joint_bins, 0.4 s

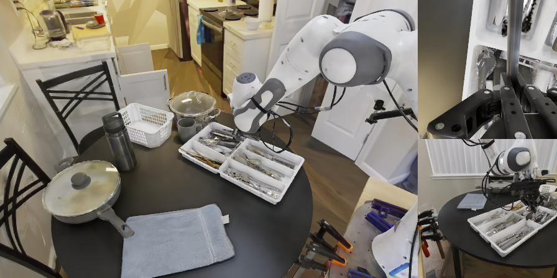R joints -3 45 -12 -104 -8 161 -18, 668 -193 95, 17 -24 -96, -24 93 -27, 10. Camera 198 559 785, 51 -58 -63, -76 -65 -1

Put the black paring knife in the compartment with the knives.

149 116 105 95 119 141 149 0
